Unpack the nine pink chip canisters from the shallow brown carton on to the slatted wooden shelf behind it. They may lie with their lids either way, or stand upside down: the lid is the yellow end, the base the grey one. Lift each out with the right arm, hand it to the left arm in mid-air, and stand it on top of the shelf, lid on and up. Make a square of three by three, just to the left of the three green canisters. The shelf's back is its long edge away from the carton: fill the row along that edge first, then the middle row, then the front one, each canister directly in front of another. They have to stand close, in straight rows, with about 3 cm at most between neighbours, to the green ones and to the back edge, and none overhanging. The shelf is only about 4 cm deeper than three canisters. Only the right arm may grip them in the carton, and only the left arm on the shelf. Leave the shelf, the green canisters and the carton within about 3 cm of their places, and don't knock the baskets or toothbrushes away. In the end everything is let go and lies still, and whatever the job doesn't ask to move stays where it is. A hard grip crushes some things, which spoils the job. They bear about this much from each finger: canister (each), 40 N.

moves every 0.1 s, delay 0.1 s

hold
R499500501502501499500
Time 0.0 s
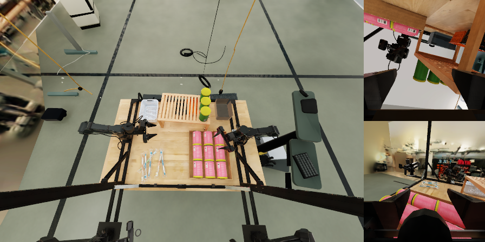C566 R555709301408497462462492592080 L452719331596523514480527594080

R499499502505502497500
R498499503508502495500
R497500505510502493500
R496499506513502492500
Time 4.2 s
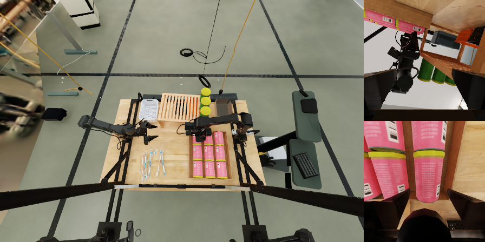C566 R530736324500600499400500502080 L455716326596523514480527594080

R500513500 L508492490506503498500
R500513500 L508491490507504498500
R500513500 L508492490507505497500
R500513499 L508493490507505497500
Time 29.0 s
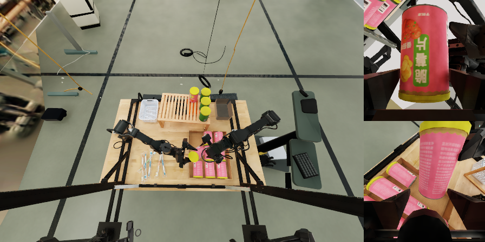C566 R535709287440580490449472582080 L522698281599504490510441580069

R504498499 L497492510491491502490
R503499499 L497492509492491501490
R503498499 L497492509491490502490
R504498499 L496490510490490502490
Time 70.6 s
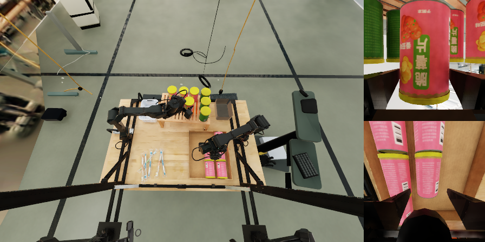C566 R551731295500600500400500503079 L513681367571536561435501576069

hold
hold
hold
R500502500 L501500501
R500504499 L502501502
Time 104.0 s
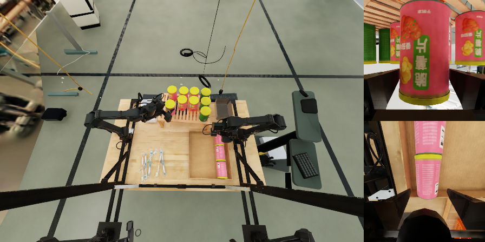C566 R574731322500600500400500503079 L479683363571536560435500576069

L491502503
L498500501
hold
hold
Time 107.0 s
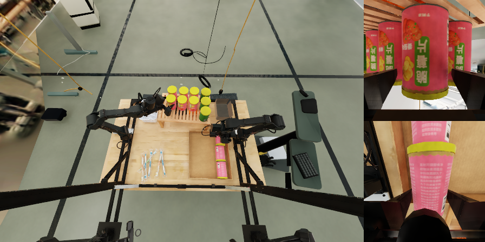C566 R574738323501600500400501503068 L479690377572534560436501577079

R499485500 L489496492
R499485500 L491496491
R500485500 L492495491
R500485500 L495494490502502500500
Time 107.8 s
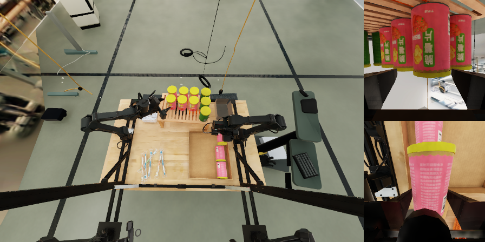C566 R574726322499600499400499504068 L474686369577530556443496582079

R491491495490511510490 L500492489510513501500
R490492494489513512490 L500492489510513500500
R490492493489513512490 L499493489510513500500
R490492493488513511490 L499493490510513500500
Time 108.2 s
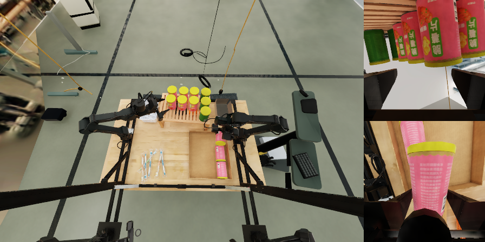C566 R571723320484598487403487521068 L474683365587523544458484590079

R489492494488513512490 L500493489511513500500
R490492494489512512490 L500493490510513500500
R490492494490511511490 L500494490509512500500
R493495496493508507490 L500495493506508500500
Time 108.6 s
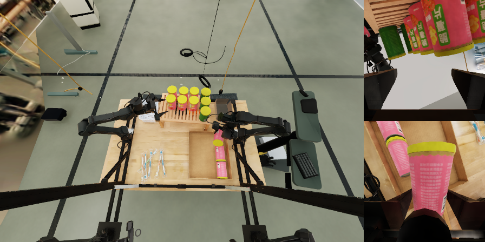C566 R566720318465591477411476540068 L474680361594518530476472593079

R494495497493507506490 L499496494506507500500
R494495496493508507490 L499495494507508500500
R493495495493508508490 L500495493507509500500
R495496498496505505490 L500497496504505500500
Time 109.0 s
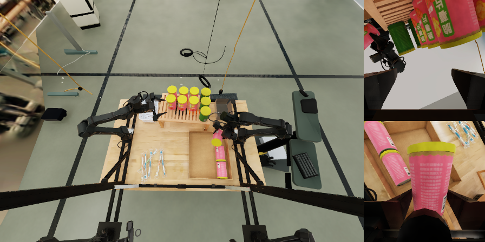C566 R564718316454585473419472552068 L474678358597516520486464592079

R496497498496504504490 L499497496503504500500
R496496497495505505490 L500497495504505500500
R496496497494506506490 L500497495505506500500
R496496497494506505490 L500497496504506500500
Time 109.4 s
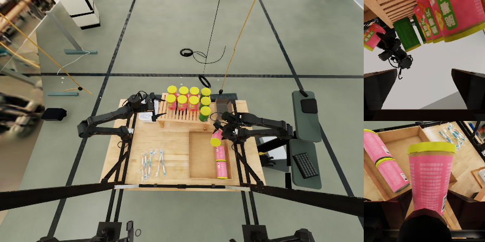C566 R562717315446580472425471559068 L474677356598515514493460591079

R496496498496504504490 L499498497503504500500
R496497498496504503490 L500498497503504500500
R496497498496504504490 L500498496504504500500
R496496498496505505490 L500497496504505500500
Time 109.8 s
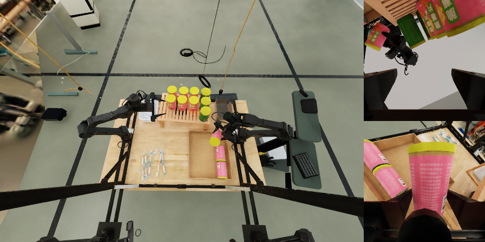C566 R560716315440575471431470566068 L474676355599514508499456590079

R496496498496505505490 L500497496504505500500
R496496497495505504490 L500497496504505500500
R497498498497503503490 L500498497503504500500
R497497498497503504490 L500498497503504500500
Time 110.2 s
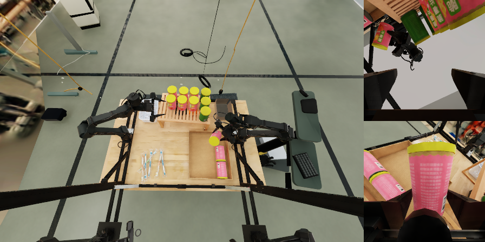C566 R559714314434570471437470572068 L474675353599514502505451587079

R497496498496504505490 L500498497504504500500
R496496498495505504490 L500497496504505500500
R497497499496504503490 L500498496503504501500
R498498499499502502490 L500499498
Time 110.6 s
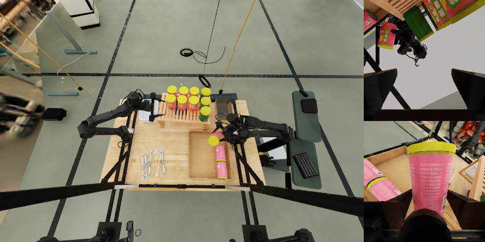C566 R558713313429565472443471577068 L474674351599514497510447584079

hold
hold
hold
hold
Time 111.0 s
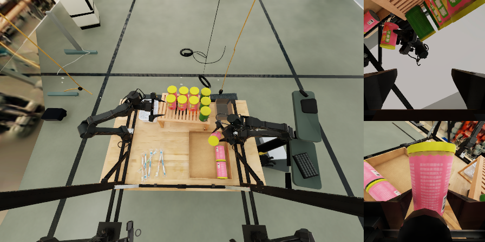C566 R557713313428564473444470578068 L474674351599515496512446584079

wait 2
L503499500
L512499500501501500500
L523497498502503500500
L536497496503504500500
L547498493504505500500
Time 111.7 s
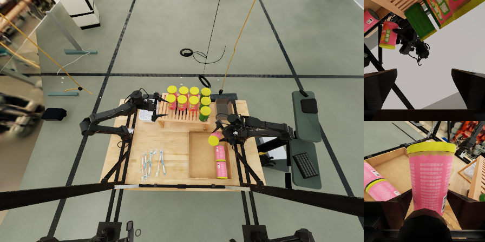C566 R557713313428564473444470578068 L480673351599515493514446583079

L556503489504505500500
L563508482504506500500
L568514474504507500500
L570521466505507500500
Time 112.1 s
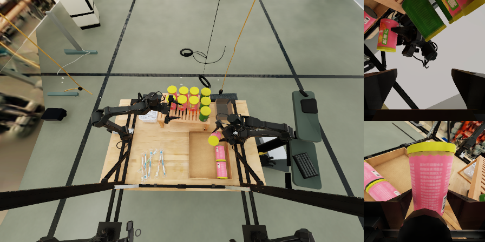C566 R557713313428564473444470578068 L504676344598516486521441578079

L568526460505507500500
L562531455505506499500
L554534453504506499500
L545533453503505499500
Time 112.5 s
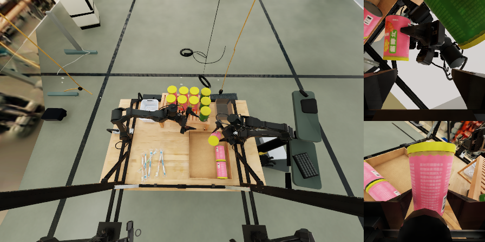C566 R557713313428564473444470578068 L530688327596517478528435571079

L535530459503504500500
L525524468503503500500
L514514482
L505505493
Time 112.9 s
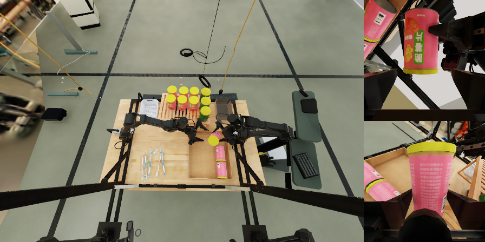C566 R557713313428564473444470578068 L542700312594518473532433566079

hold
hold
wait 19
L502501499
L504501499
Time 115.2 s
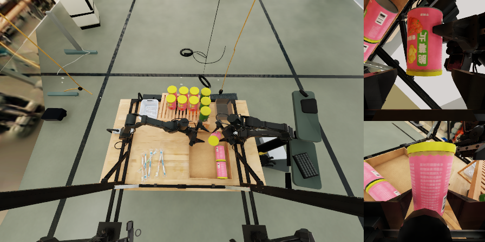C566 R557713313428564473444470578068 L543701311594518473532432566079

L508500498
L511502497
L513501496
L513502496
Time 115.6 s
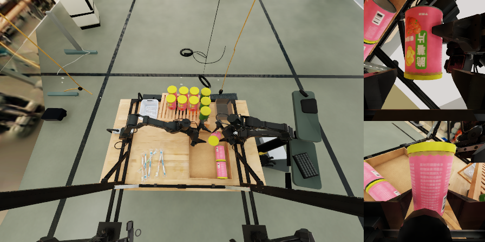C566 R557713313428564473444470578068 L546701310595518473532432566079

L513501496
L512501497
L511502497
L510502497
